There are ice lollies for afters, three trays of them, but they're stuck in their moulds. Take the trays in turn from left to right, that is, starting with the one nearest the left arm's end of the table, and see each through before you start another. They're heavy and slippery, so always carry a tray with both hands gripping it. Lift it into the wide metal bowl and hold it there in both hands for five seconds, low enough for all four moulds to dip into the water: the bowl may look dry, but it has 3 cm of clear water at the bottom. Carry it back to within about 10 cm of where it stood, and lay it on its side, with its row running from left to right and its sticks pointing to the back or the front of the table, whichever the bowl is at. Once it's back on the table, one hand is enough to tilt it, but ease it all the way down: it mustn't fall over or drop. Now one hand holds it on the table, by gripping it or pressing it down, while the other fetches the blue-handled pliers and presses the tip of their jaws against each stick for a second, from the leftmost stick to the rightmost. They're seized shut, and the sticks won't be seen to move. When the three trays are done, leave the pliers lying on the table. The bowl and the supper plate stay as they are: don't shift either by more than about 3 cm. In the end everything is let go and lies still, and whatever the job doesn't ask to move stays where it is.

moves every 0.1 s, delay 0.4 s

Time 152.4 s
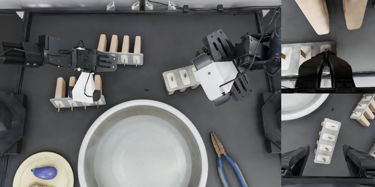C573 R538641306462592512450469581062 L468691339506592539401500515003

R510503476507487495500 L503488497
R510504476508487494500 L502480494
R510504476508487494500 L503473492497497496500
R510505476508487494500 L504470492492493493500
R510507477508487494500 L506470495488490490500
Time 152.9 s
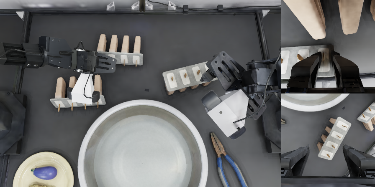C573 R543643296469594516433466566062 L467693338504592538401498515017

R510507477508488495500 L506472500487487489500
R509508477508488495500 L506474506486485488483
R509509477508487494500 L507475508485485488483
R510511477508487493500 L508477511485485488493
R510512477508487494500 L508478513486485488500
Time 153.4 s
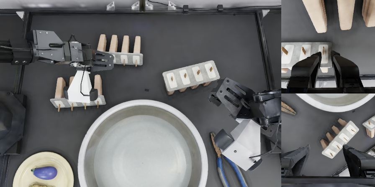C573 R548645287474594522419466549062 L466685334505596528400503507017

R510514478508487494500 L508480514486486488500
R510515479508487493500 L508482516486486488500
R509515480508488493500 L508485516485486488500
R509517480508488494500 L507487516485485489500
R508519481508487494500 L507488516485485489500
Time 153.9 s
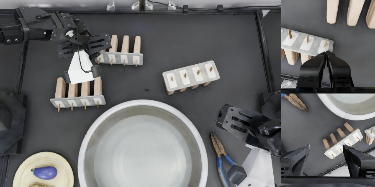C573 R553649279478593529409470529062 L467679336513599507402514483000

R508520481508487494500 L507489517485486489500
R507522483508487493500 L508489517485486489500
R507523484508487494500 L507489518485486489500
R507524485508486494500 L507489518486486489500
R507526486509486494500 L507490518486486489500
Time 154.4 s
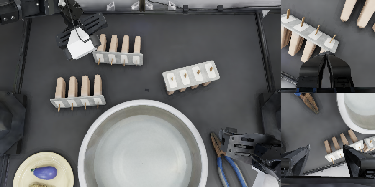C573 R557656271482591536403477510062 L468675342527596488411520459000

R506527486508486493500 L507490519486486489500
R506527485508486493500 L507490519485486489500
R507528485508487493500 L506490520485486489500
R508529484508487494500 L506491521486486489500
R507528487508487494500 L506495521486486490500
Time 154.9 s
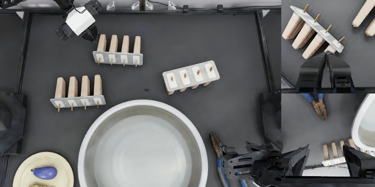C573 R560666266483588544401486490062 L469673347543587474425518437000

R505525490507489495500 L506497519487487490500
R503518493505492496500 L505496515491490492500
R502514496503495498500 L505499513491490492500
R501511497501496499500 L505501512491490492500
R502510498 L504502511492490493500
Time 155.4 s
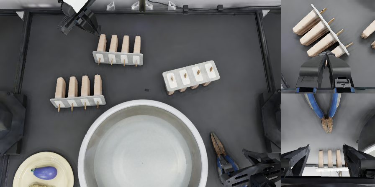C573 R562678261484584551404498473062 L471673354559573465441509420000

R501507498 L501503508495493495500
R502504498 L501504505497496496500
R501502498 L501505503498497497500
R501501497 L500505504498497497500
R501501497 L500504504498497498500
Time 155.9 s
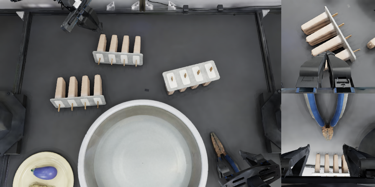C573 R563683260483583552405501468062 L472676358569562464453501412000

R501501497 L500501503
R501501497 L500498503
R501500498 L500498503
L500498503
L499497503
